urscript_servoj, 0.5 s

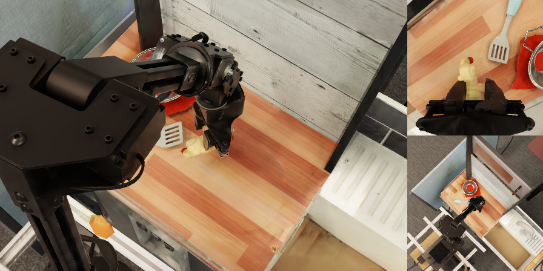R joints 8 9 39 3 41 40, 251 39 64, 1 1 -100, 55 83 1, 27. Camera 0 -132 660, 36 26 -89, 59 -81 0
servoj([0.1426, 0.1614, 0.6855, 0.0456, 0.7185, 0.6950])
rq_move(120)

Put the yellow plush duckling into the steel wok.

servoj([0.3560, 0.2952, 0.4658, 0.0524, 0.8027, 1.0542])
rq_move(186)
